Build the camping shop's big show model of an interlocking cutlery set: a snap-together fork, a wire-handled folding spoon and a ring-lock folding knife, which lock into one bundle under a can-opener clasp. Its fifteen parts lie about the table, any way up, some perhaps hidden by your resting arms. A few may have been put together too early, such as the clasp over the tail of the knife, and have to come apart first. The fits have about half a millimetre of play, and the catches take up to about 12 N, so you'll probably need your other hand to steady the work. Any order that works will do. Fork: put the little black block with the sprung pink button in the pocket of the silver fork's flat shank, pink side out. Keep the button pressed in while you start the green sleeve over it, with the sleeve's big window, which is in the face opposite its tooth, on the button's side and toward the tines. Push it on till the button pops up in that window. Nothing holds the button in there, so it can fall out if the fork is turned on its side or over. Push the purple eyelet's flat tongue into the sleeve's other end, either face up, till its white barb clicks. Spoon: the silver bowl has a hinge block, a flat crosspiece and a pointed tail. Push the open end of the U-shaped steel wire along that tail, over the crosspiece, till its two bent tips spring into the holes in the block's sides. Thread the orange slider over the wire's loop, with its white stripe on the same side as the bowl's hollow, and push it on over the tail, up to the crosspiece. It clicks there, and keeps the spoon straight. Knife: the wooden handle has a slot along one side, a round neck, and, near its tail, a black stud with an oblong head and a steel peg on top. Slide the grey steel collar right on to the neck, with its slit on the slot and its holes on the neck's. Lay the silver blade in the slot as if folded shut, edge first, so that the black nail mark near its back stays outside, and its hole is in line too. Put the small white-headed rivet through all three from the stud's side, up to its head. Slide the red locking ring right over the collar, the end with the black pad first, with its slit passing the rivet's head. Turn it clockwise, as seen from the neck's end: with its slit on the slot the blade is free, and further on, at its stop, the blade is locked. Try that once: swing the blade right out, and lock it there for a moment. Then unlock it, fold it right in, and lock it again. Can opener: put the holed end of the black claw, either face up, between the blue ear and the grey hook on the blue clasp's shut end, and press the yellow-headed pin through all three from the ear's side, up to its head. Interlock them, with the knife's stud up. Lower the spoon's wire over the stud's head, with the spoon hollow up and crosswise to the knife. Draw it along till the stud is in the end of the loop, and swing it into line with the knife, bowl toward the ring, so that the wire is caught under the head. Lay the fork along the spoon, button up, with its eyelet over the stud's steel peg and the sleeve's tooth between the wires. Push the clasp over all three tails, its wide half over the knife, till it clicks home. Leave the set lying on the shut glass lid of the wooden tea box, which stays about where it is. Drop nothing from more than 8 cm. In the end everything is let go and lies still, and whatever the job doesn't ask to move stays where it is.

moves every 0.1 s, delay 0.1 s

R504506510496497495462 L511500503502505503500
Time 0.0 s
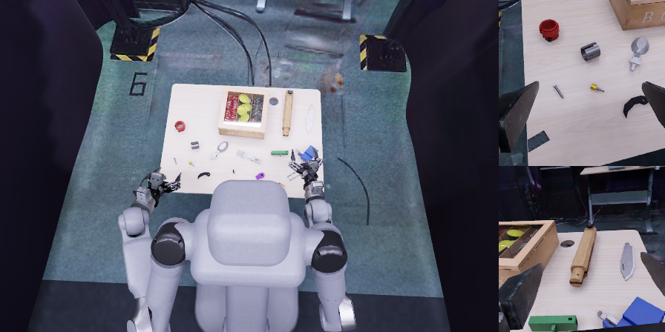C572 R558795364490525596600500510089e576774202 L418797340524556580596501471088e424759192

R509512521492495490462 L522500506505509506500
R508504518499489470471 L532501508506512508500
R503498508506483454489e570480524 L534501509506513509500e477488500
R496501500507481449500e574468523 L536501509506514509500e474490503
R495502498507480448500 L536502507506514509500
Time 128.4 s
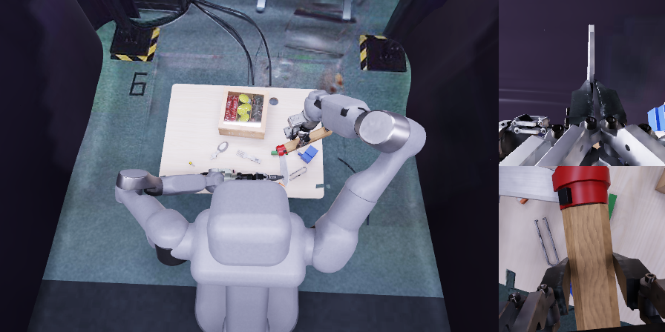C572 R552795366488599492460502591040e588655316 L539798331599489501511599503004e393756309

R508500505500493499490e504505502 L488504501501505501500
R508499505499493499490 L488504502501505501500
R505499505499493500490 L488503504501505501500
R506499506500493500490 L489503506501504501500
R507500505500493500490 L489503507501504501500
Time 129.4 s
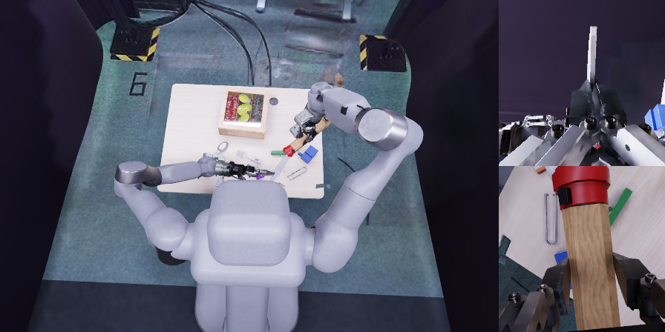C572 R558795369492599486436505577040e588658319 L529800336598490483511599504004e394751314

R505500505500496499490 L496501509
R503500503500496500490 L497501507501502501500
R503500502500496500490 L498501506500503501500
R503499503500497499490 L498501507500503500500
R503500502500497500490 L497501506
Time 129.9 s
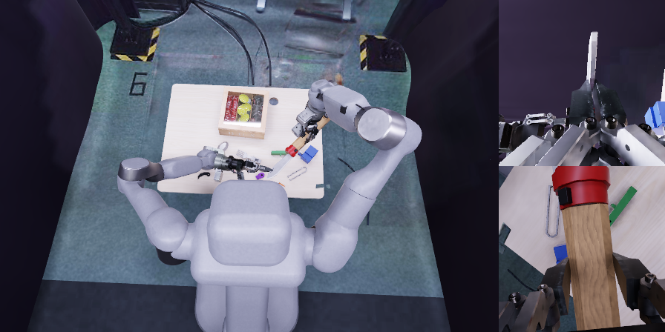C572 R559794370493599485432506573040e588659319 L528800339597490478511599504004e396751317

R502500501500497500490e503504501 L497502505501501501500e505491511
R502500502500498500490 L498501504501502501500e506490513
R502500502 L499501503
L499501501
hold
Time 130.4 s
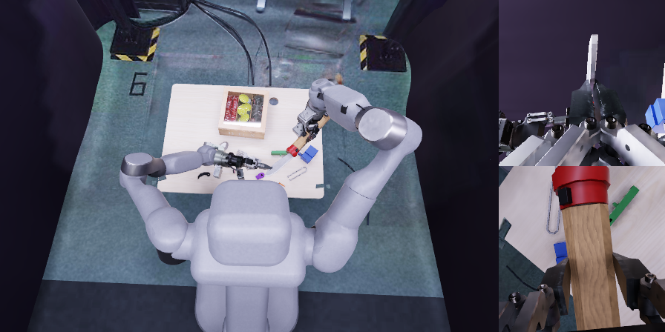C572 R560794370493599485429506571040e589660319 L527800341597491476511599504004e398748320

hold
L499501500500500500540
L499501500500500500540
L500501499500500500540
L500502499500500500537
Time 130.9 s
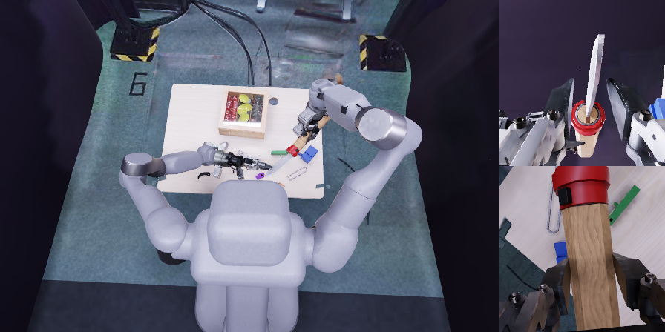C572 R560794370494599485429506570040e589660319 L527800341597491476511599504036e399748320

L500502499500500500525
L500502499499500500514
L500501498
hold
hold
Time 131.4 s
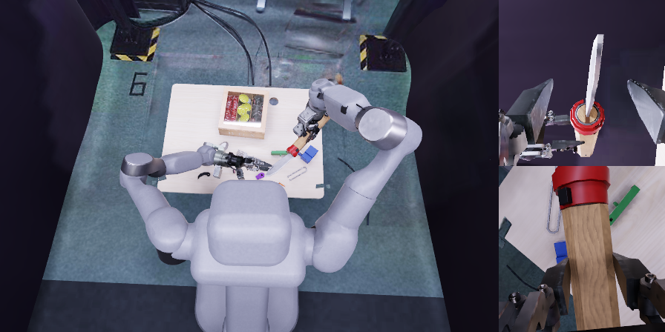C572 R560794370494599485429506570040e589660319 L527800341597490476511599504066e397747320

hold
R494500499499502504490 L487502501
R488500498497504508490 L475504504
R492500499496526502490 L473505509499496508500
R498501500494547494490 L479501511497492514500
R502500499493552490490e504502499 L486489509496492514500
R501500498493551490490e508504499 L491484507496493514500e475463490
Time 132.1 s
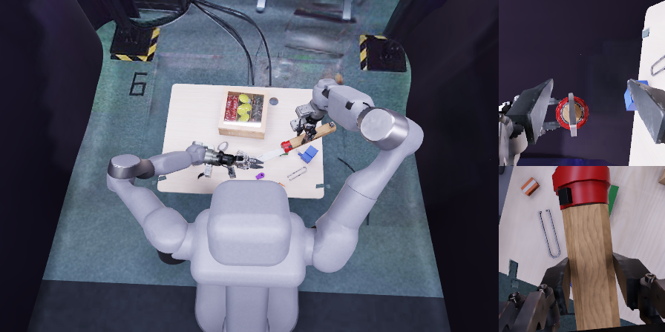C572 R557794370486598484470511595040e590661319 L517802346599503484497600501066e389741316

R497499498493552492490 L494481509497493514500e478461492
R498500499493552491490 L495482509497493515500
R495500499494531498490 L497482509497492515500
R489501498496510507490 L499481509497492514500
R486501497497505510490e498501502 L500482509496493514500
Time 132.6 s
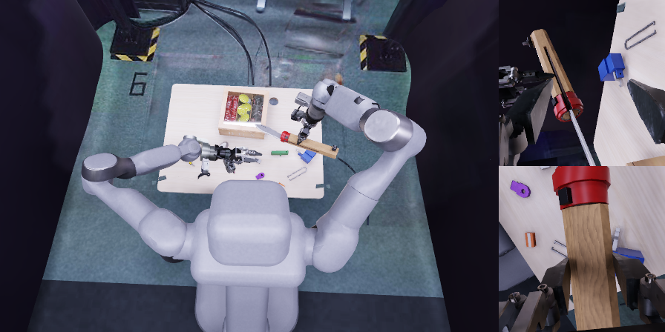C572 R555794371483597483545523586040e593663319 L514796353595530499470595491066e379724311

R486501497497505510490e494499503 L500482510496493515500
R489500497497505508490 L500482511497492515500
R489500498497506509490 L500481511498492515500
R487501496497505510490 L501481511497492515500
R485501497497505510490e504507502 L503480513497492515500
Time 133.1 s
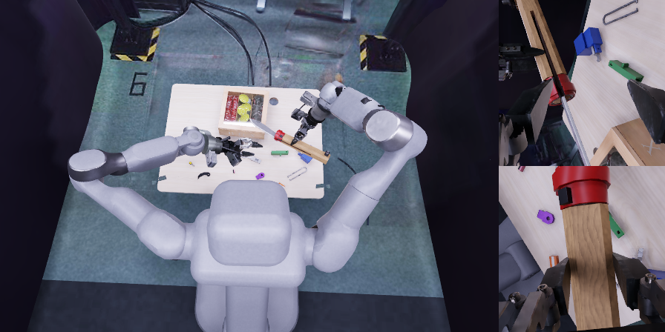C572 R548794370464592481548535580040e595665319 L512790359582557510446581477066e377712311

R484500497497505511490e503506502 L503480513498493515500
R487501497497505510490 L503481514498493515500e515483519
R488501496497506510490 L503481515497492515500e519484522
R486501496497506510490 L505481515497492514500
R484500496497505510490 L504482518498492514500
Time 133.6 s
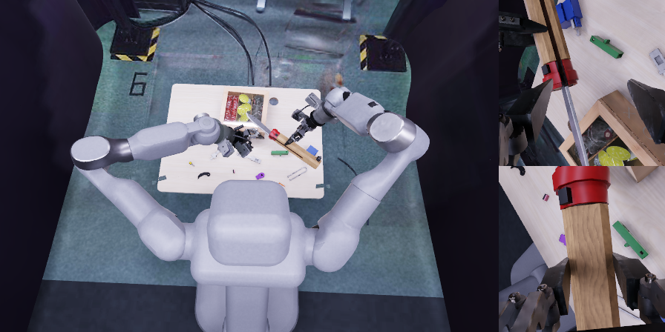C572 R541794369447583483549547573040e599670320 L513783365560579516430561462066e385703320

R484500495496505510490 L503484519497492515500
R484499496497505511490 L504485520497491515500
R485499496497505511490 L505486522498491515500
R490500497498503507490 L504490515499495509500
R491500497498502506490 L504497514499495507500e523495513
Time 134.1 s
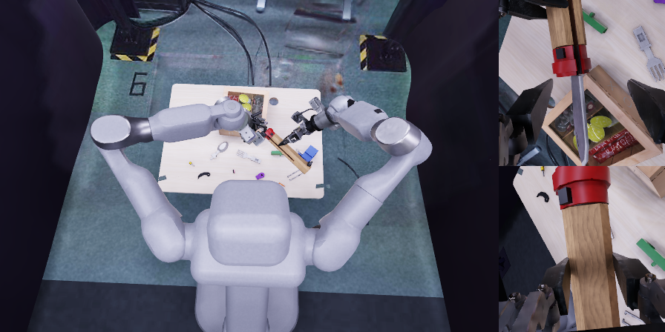C572 R534794368432572484546558567040e605676319 L514777372534592517423538449066e403691332

R489498498498503507490 L502503513498494510500e528497515
R489499497498503507490 L506502511498495509500
R491499497499502505490 L504502510499496505500
R493498497499501504490 L502504507500498502500
R494498499499501503490 L500506503
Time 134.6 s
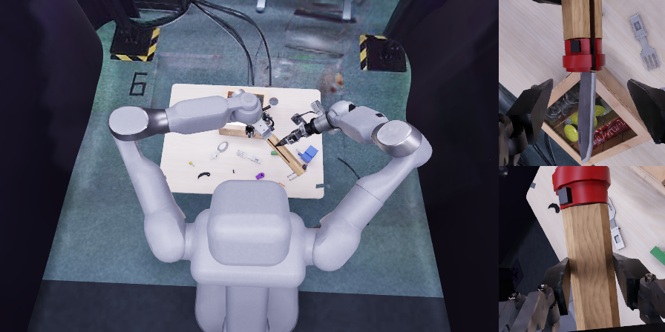C572 R531794367425565486544564563040e607680319 L516779377521596517423527442066e414689338

R494498499499501503490 L500507502500499502500
R494498499499501503490 L501505503
R495498499499501503490 L501504502
R496498499 L499504503
R496498499 L500503502
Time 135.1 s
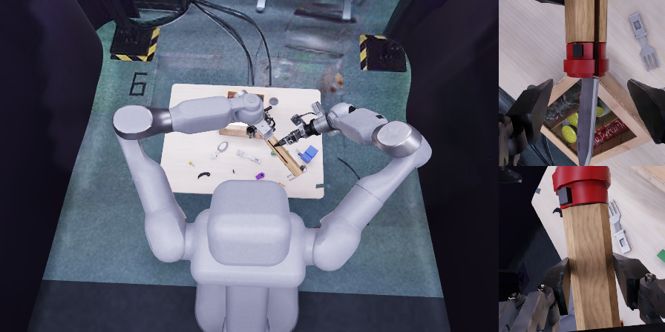C572 R530794367423562487543566561040e608681319 L516781377519597517423525441066e416690339

R496498499 L500502502
R497498499
R497498499
R497498499
R498498500
hold
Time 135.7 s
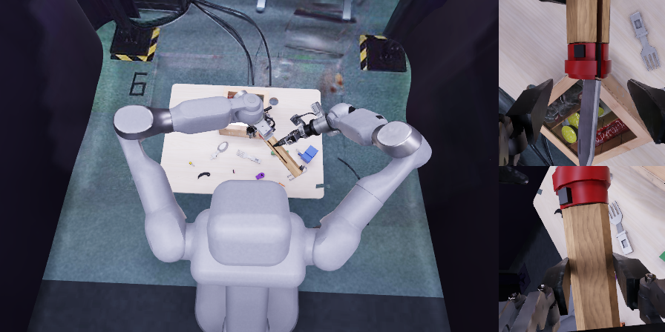C572 R529794367422562487542566561040e608682319 L516782378519597517423525441066e416690339

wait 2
L501504501
L502509501499500499500
L502512501
L502512502498499499500
L503513502
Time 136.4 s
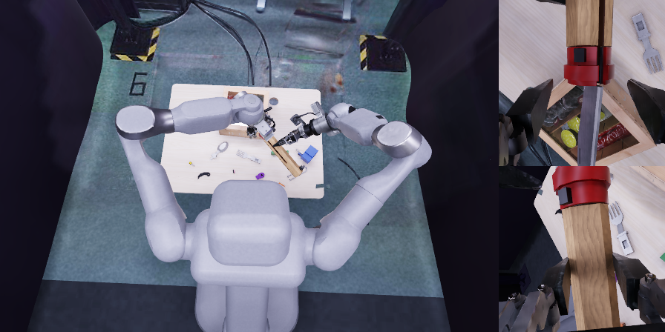C572 R529794367422562487542567561040e608682319 L517785379520597516423526441066e417692340

L503514502
L503513501
L502509501
L501507501
L501506501
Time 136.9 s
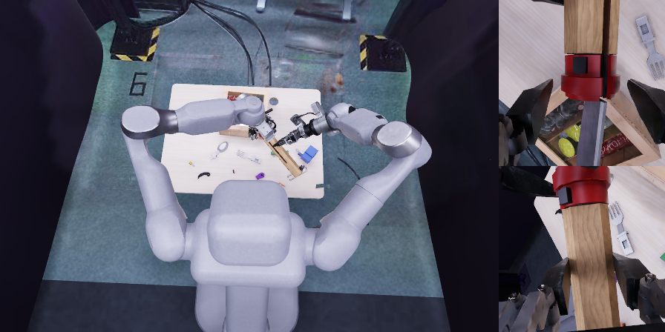C572 R529794367422561487542567561040e608682319 L519791380520597516424525440066e419696341

L501506501
L502506501
L501505501
L501505500e500508501
L501504501e499508501
